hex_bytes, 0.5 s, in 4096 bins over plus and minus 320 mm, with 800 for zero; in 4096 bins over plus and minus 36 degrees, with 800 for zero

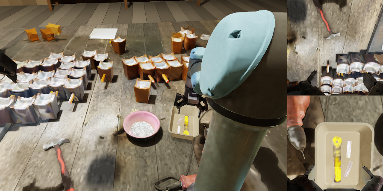R 215 622 643, 0 100 0, -98 0 22, 88. L -414 298 448, -5 89 45, -99 0 -12, 87. Camera 713, 0 62 78, 100 0 0

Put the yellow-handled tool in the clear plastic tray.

7DA7766D076476178500880080080080080080000E
